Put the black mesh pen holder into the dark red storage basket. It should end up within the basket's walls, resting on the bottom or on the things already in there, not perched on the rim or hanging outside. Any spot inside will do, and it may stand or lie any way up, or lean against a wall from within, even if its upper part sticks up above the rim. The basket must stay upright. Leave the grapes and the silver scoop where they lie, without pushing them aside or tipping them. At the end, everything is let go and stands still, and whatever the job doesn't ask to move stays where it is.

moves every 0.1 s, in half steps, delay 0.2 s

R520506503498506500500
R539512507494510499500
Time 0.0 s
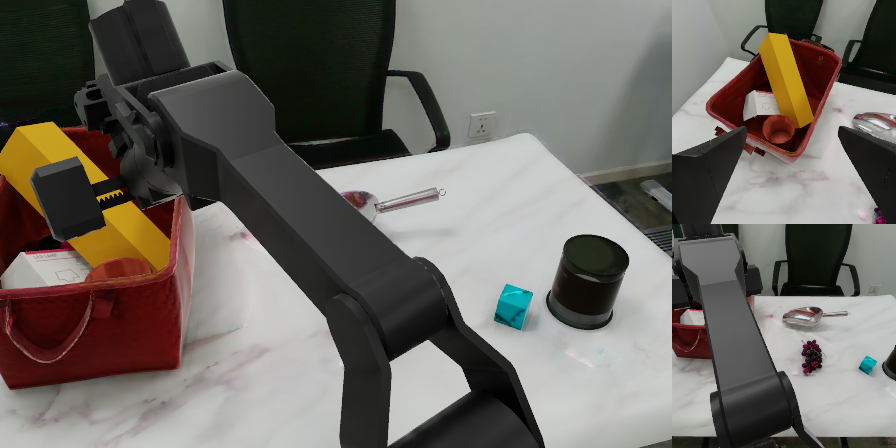C537 R451590380454561564582501558085

R583522514490522500500
R613532519485532501500
R633538522482538500500
R637538522482538500500
R638540523482538500500
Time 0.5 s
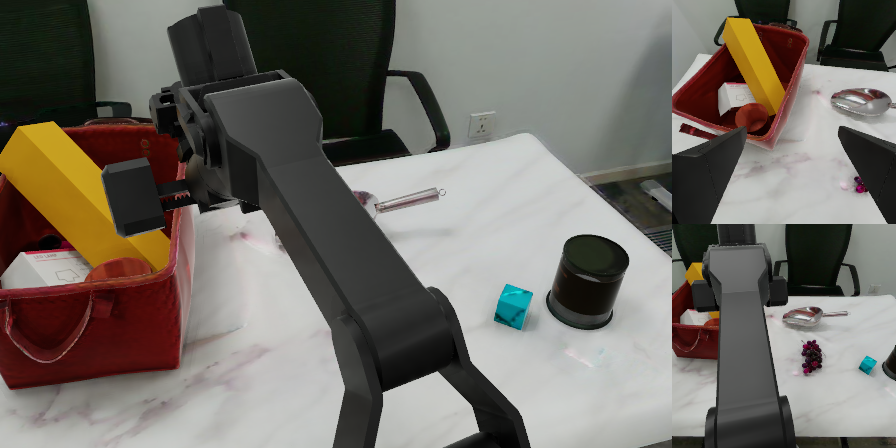C537 R469596384466567566591505541085

R638540523482538500500
R638540523481538502500
R637540522481538502500
R638540523482538500500
R638540525480536499500
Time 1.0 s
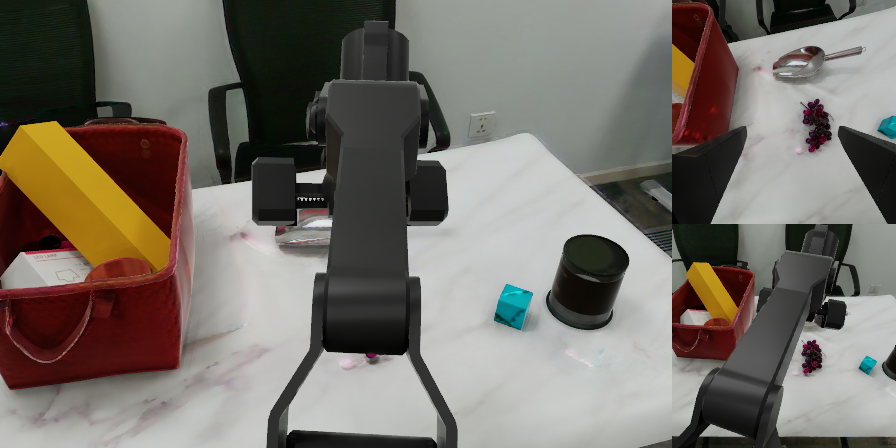C537 R504606389488578562599510507085

R638538523482538500500
R638540523482538500500
R638540523482538500500
R638538523482538500500
R637538522482538500500
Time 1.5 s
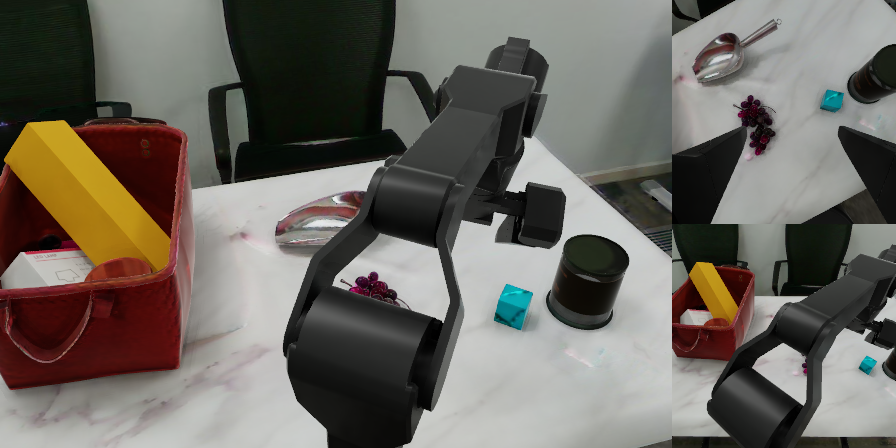C537 R539616394506587548596508473085

R637538522482538498500
R620532521484534498500
R603528517486530499500
R569516512490520500500
R548514507494512501500
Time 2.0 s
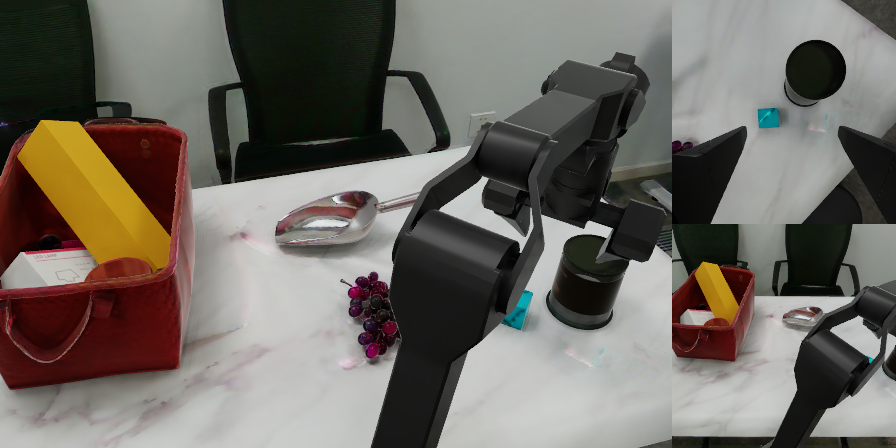C537 R571626398519594530583501444085

R521504505
R506500501
hold
hold
hold
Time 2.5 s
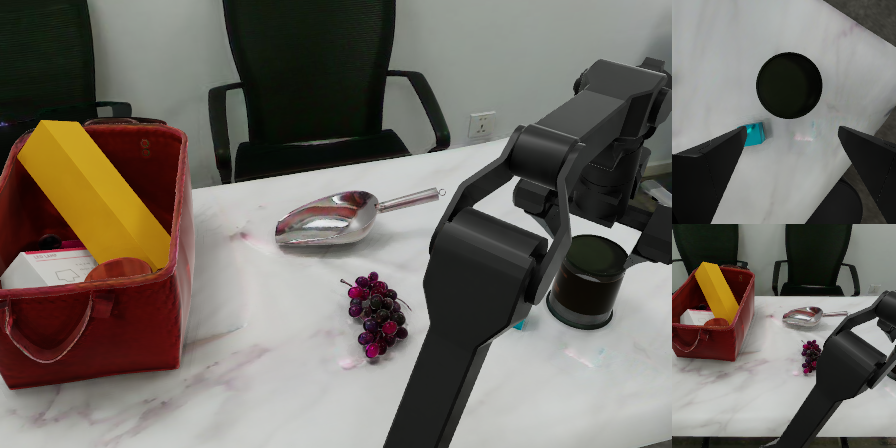C537 R579628400521595524578499438085

R506512508
R510524517
R516540527
R519548531
R522546530
R520544529
R521536526
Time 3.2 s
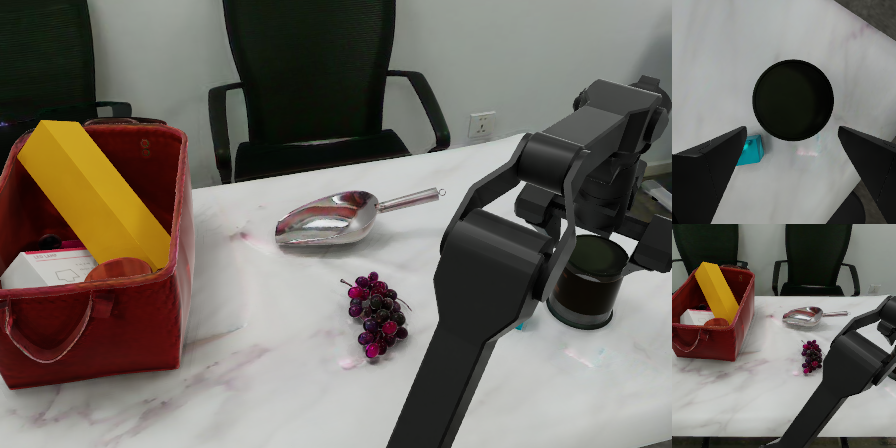C537 R582637405520595524579499438085

R517534525
R514526518
R509518513
R504508507500500500460
R501504502500500500460
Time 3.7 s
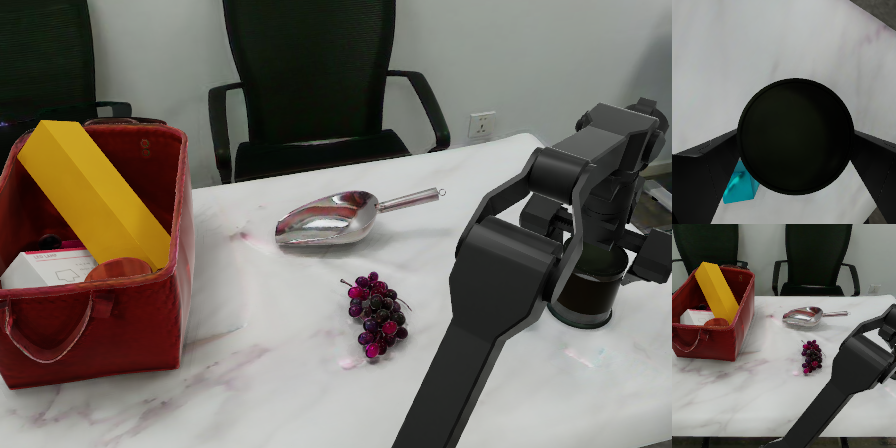C537 R586645410520595524579499438085

R502500500500500500460
R502500500500500500460
R500502500500500500460
hold
hold
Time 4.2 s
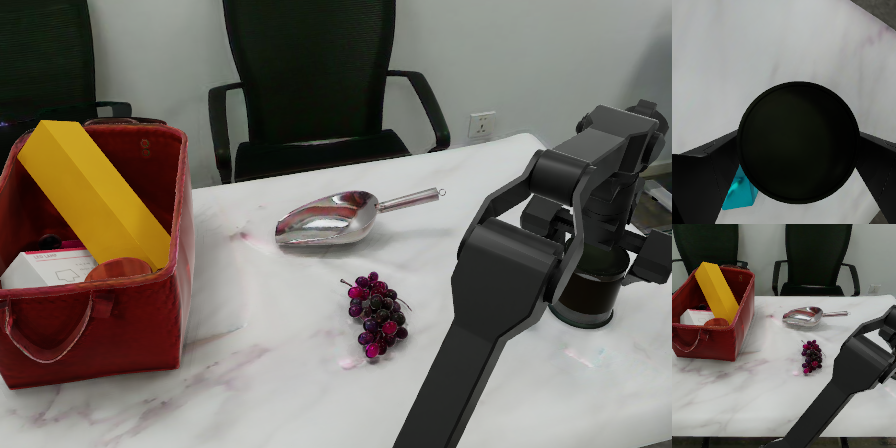C537 R587646411520595524578499438080

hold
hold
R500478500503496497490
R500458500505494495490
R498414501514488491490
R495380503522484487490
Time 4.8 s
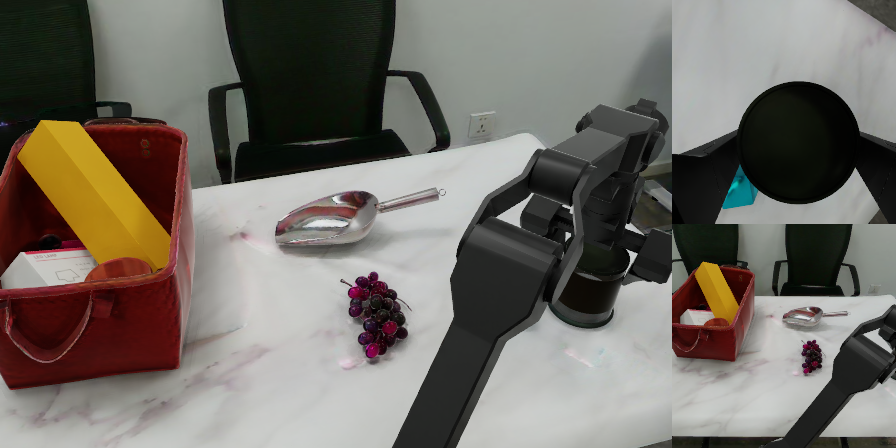C537 R587644411521594525579499439080

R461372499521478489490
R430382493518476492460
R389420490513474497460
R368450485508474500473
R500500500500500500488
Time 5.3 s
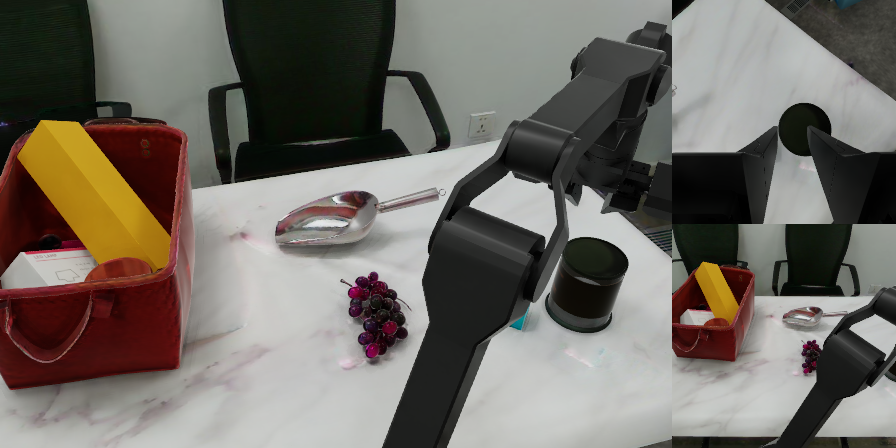C537 R578617410522587543588501452019

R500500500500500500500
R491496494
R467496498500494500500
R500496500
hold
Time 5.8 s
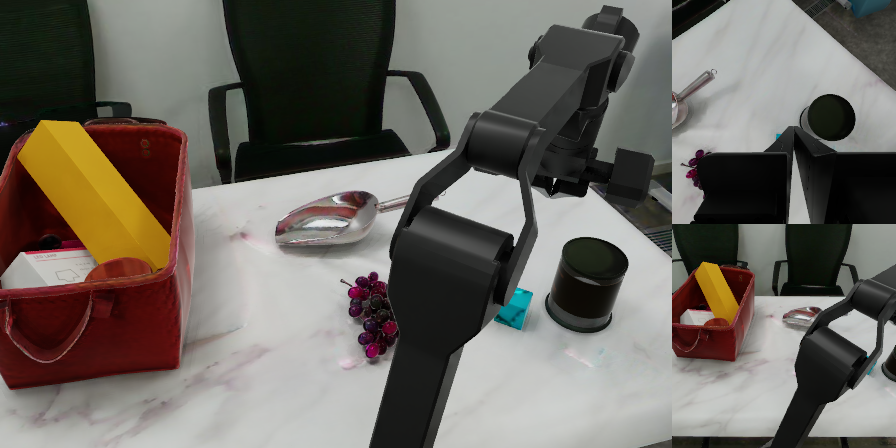C537 R567614410519587546591502459000

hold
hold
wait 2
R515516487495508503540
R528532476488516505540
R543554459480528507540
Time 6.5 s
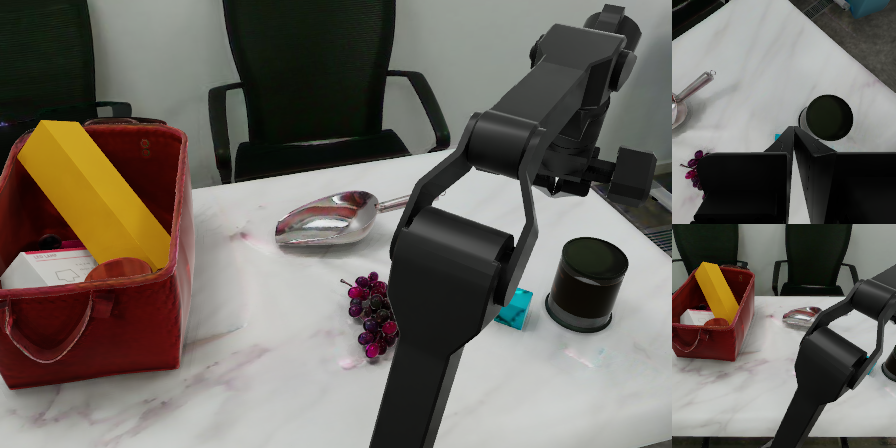C537 R568614409519587546591502458008

R553570449475534510540
R543558457479528509539
R530540470486520505528
R511516488494508501506
R505508495
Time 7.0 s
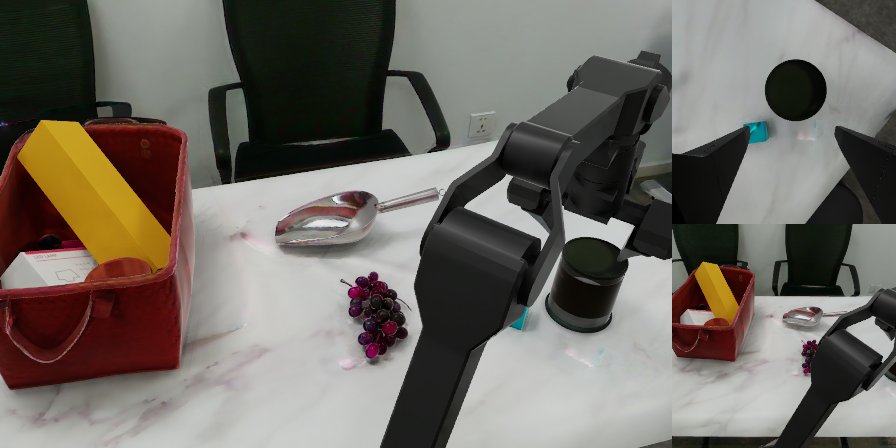C537 R578627399521594527579499439084

hold
hold
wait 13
R502512509
R509526514500500502500
R515542524
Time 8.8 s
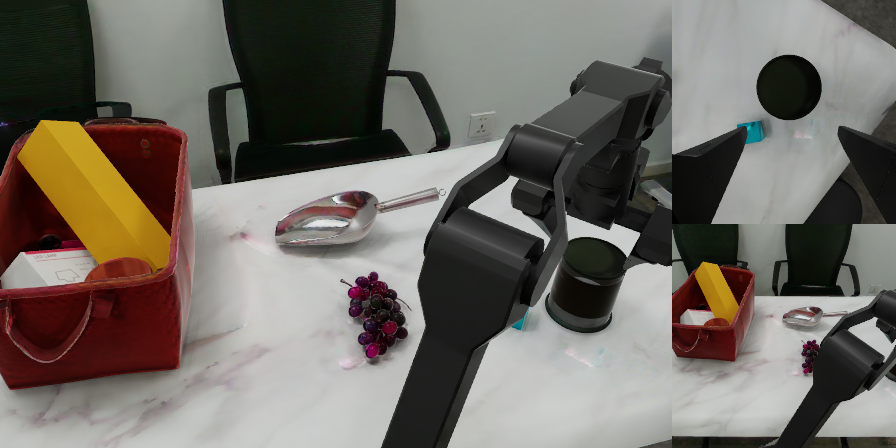C537 R579628399522594525578498437085

R520552529
R524548530
R520542527
R521536526
R519536523
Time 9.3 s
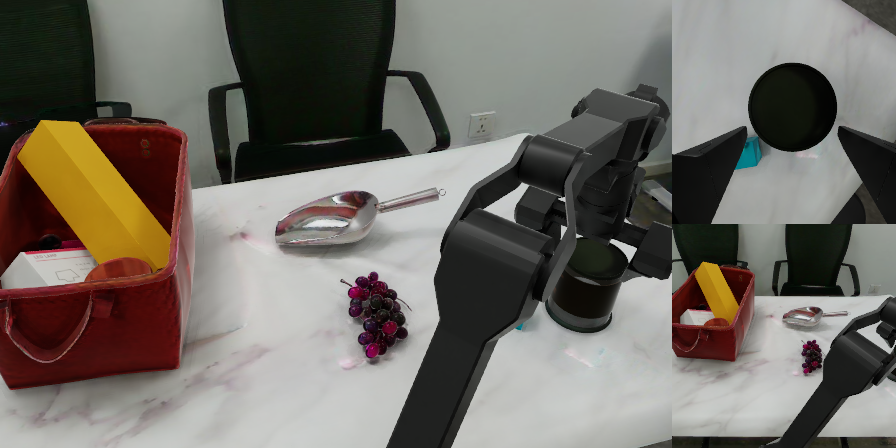C537 R583639404521595524578498438085

R512528519
R509518514
R504510507500500500460
R501502502500500500460
R500500500500500500460
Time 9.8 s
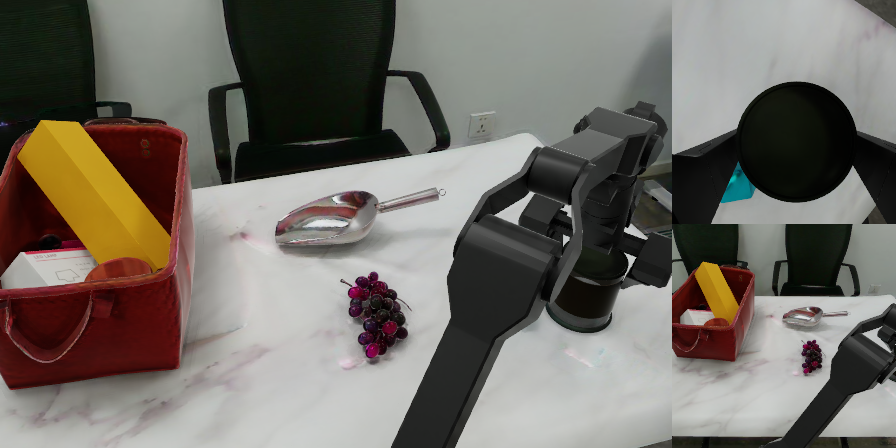C537 R586646409521595524578498438082

R502500500502500500460
R502500500500500500460
hold
hold
hold
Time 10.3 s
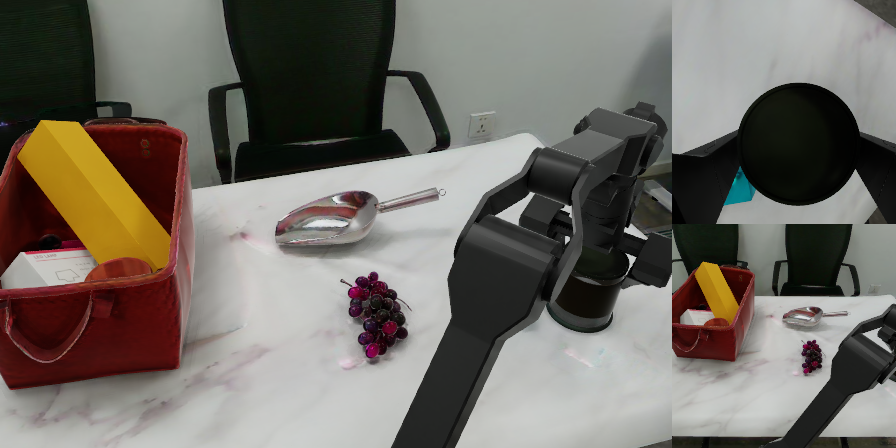C537 R586646409521595524578498438079

hold
R498480500504498499490
R500460500507496498490
R498416501512488493490
R495380503517484490490
R462370497521478491490
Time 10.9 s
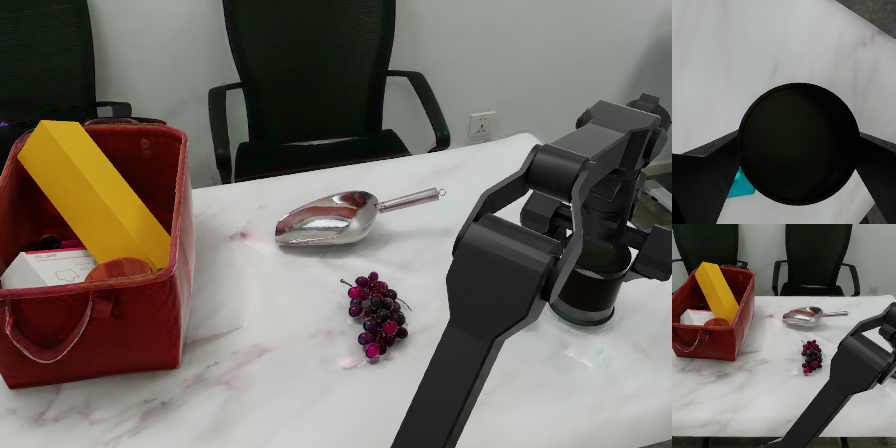C537 R586641409522594527580499439079

R430380493518474492490
R391422490511474498490
R369450489506474501490
R358470484503476503490
R358474484503476503490
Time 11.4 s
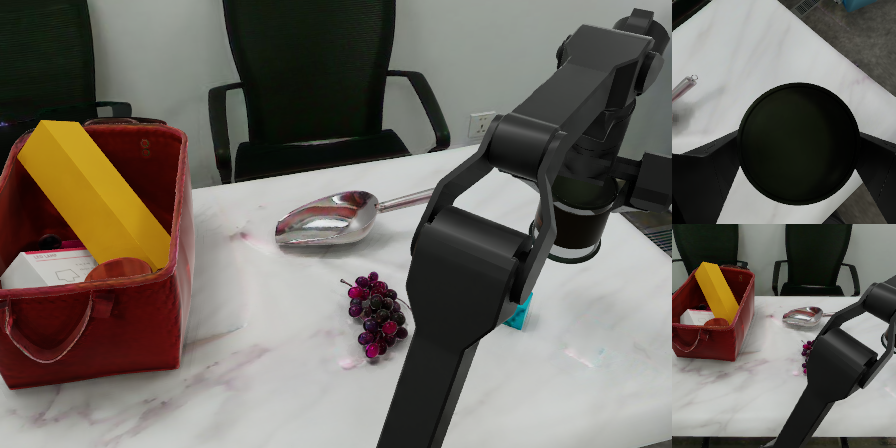C537 R571615408519588544590502457079

R358472484505476503490
R357474486503476503490
R358474484503476503490
R358474484503476503490
R360476485503476503490
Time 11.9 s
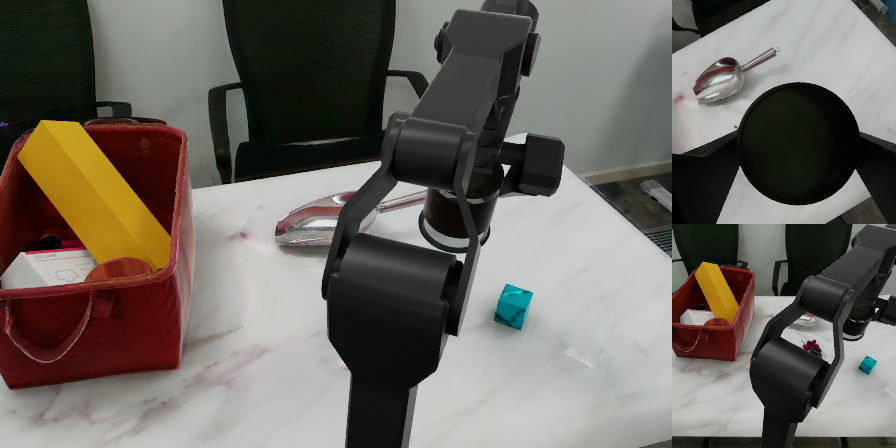C537 R534608406506587549597506477079

R360474485503478503490
R358474482503476503490
R358474482503476503490
R360472485503476503490
R358472484503476503490
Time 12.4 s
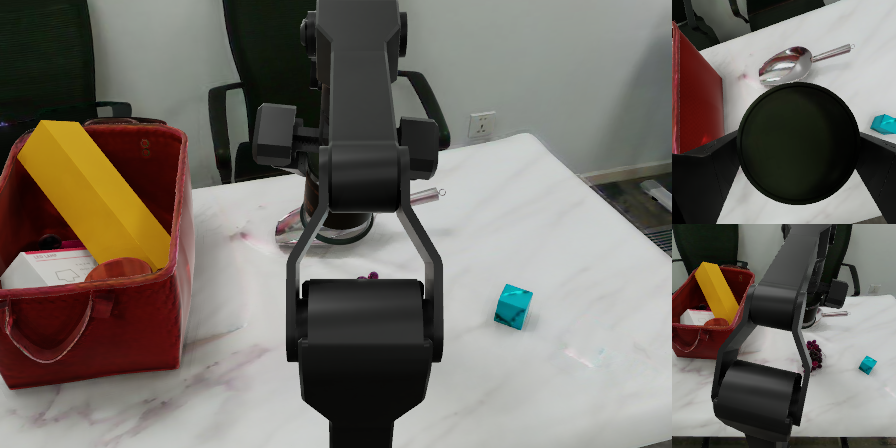C537 R498602402494585552600509498079

R360474485503478503490
R358476484503478503490
R358476484503476503490
R357478486505474503490
R357482486507470504490
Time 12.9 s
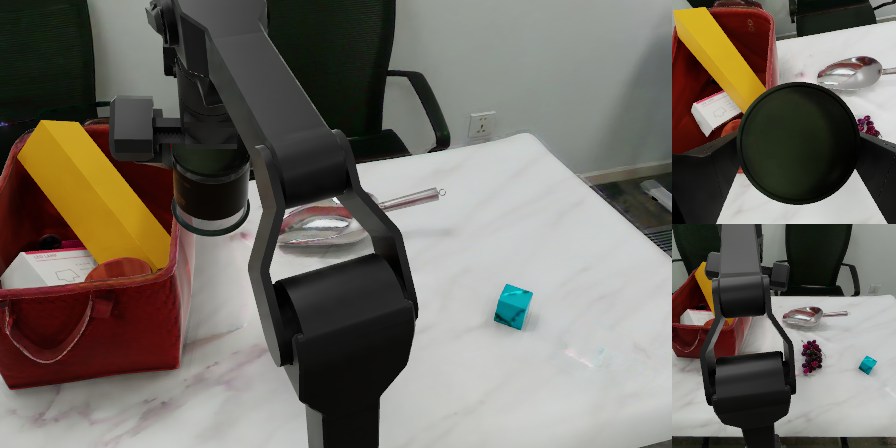C537 R462595399481584552598511519079

R358488484509466504490
R360498485509464504490
R360506485512462503490
R390540488510470502490
R418572491508478502490
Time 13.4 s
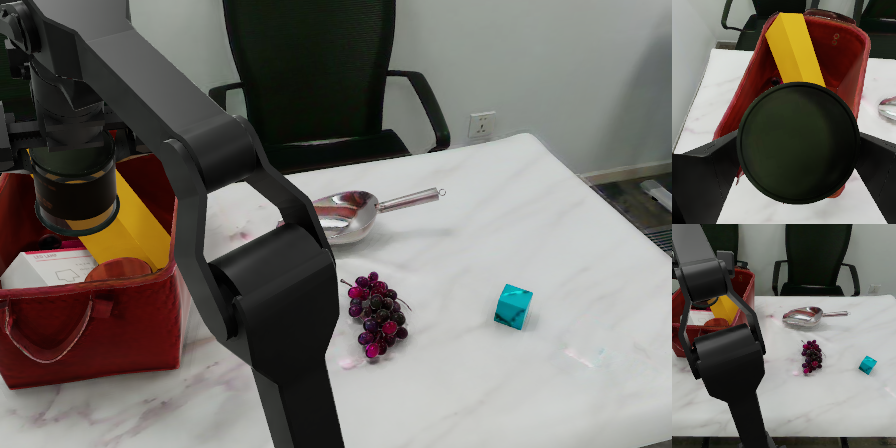C537 R426594396464579549588511546079

R456588496502490500490
R481582493
R494572490
R496562491
R496546493
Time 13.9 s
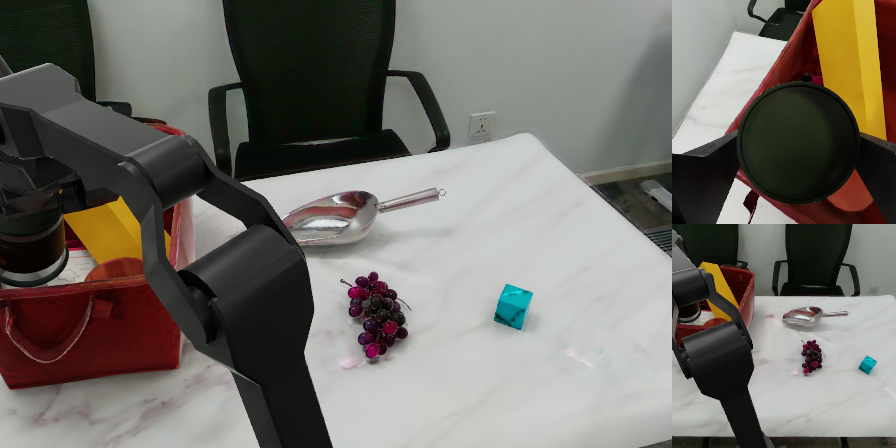C537 R412612393457578546581510558079

R497532495
R499512498
hold
hold
hold
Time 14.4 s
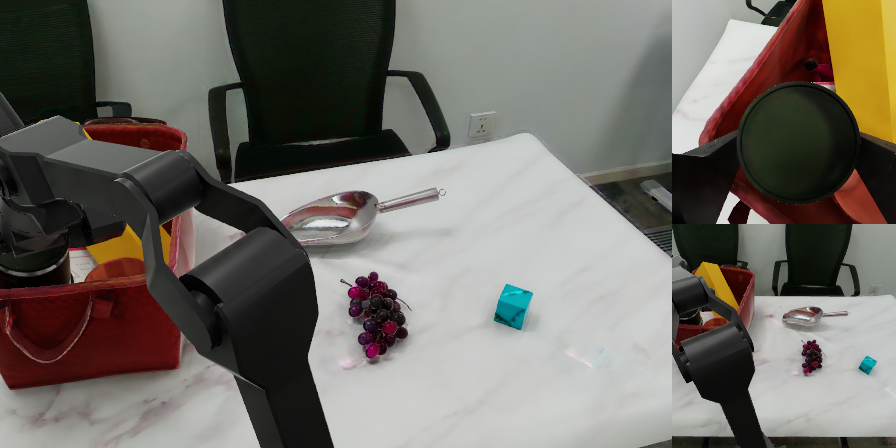C537 R411621392457578546581510558079

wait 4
R500502500
R501508502
R501512502
R501510502
R502510500
R501512502
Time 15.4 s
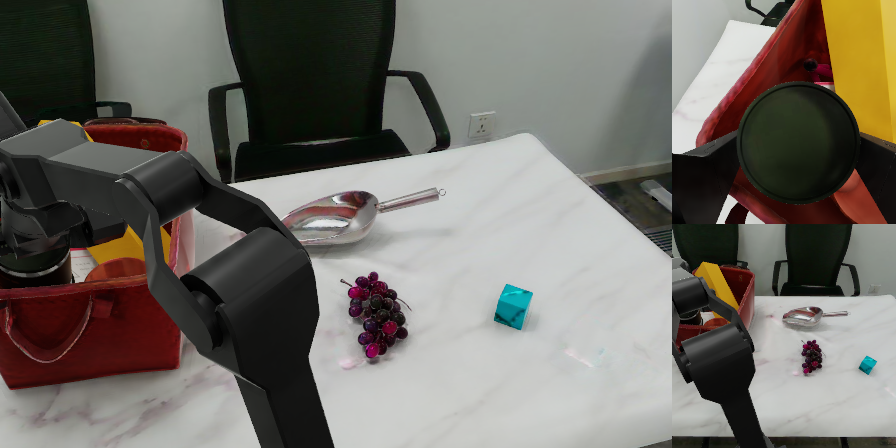C537 R412622392457577547581510557079

R501510502
R501510502
R500512500
R500512500
R500514500
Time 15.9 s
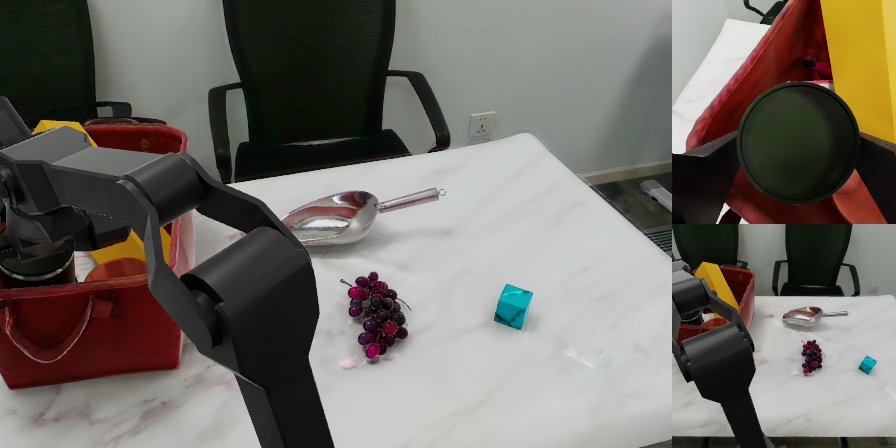C537 R412623392457577547581510557079

R500500500
R500500500
hold
hold
hold
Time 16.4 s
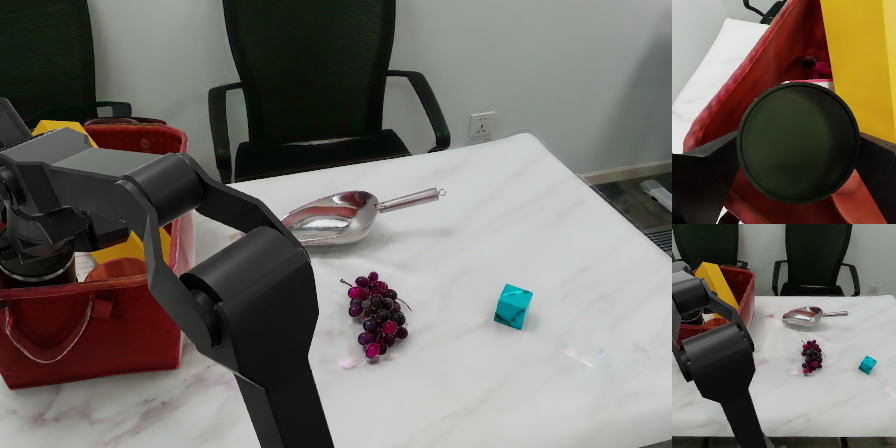C537 R412624393457577547581510557079

R500504500500500500514
R500502500502500500507
R500502500500500500507
hold
hold
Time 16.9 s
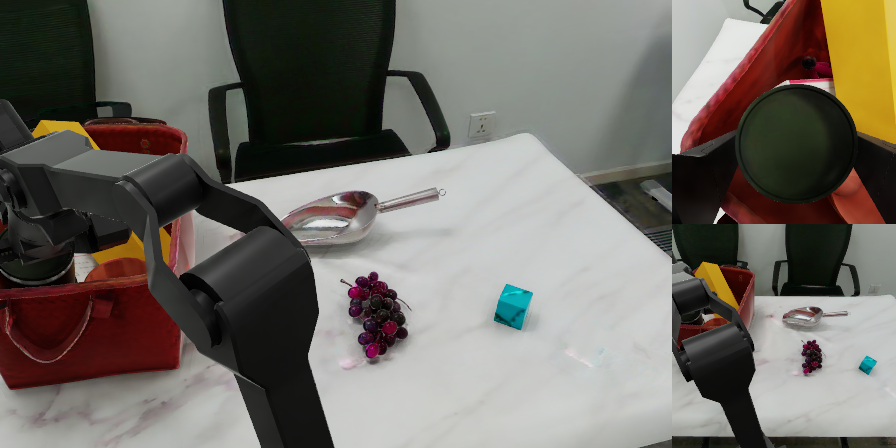C537 R412624393457577547581510557083

hold
hold
R505490497
R506478493
R513454487
R519438480
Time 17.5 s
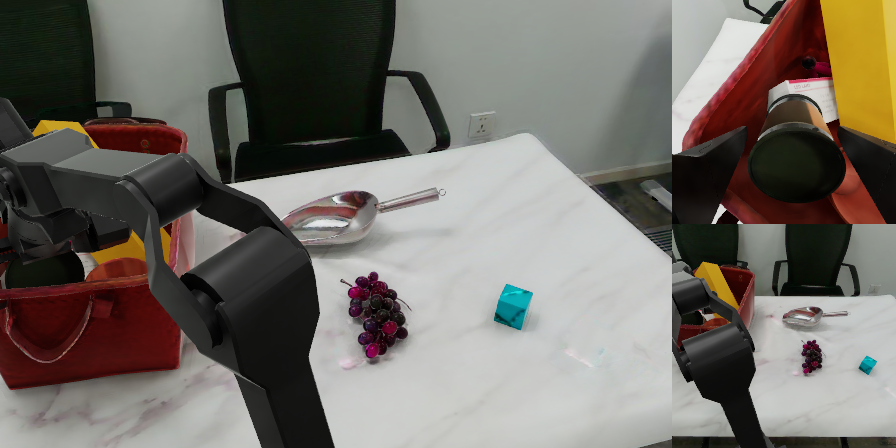C537 R412623392457577547581510557084

R527430472
R533428467
R527444472
R519462482
R508482492
